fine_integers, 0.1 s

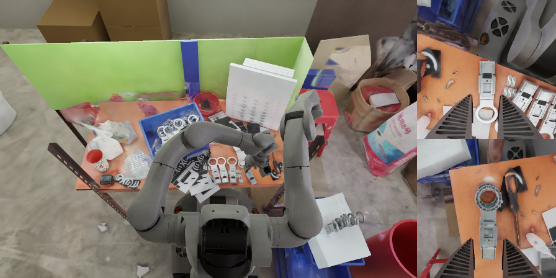R 538 -386 82, 1 3 -100, 7 100 3, 53. L 413 -166 58, 13 6 -99, -42 91 0, 49. Camera -171 36 1246, 54 2 -84, 3 -100 0
53849,-38634,8238,1079,31343,436,5344,41280,-16641,5784,-6538,29322,460,4942

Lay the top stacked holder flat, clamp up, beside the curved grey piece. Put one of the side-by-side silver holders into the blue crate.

53614,-38538,7000,1130,31341,459,5426,39988,-16996,3018,-6523,29336,448,4992
